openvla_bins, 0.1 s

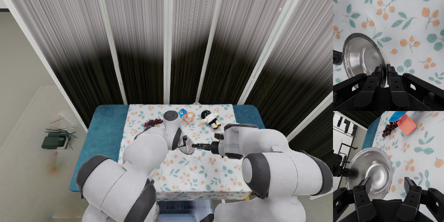R 190 225 1090, -81 6 59, 58 29 76, 60. L 68 206 1057, 15 57 81, -98 21 3, 7. Camera 1150, 1 -62 -78

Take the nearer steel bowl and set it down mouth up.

131 121 131 123 133 134 255 127 132 142 127 146 131 0
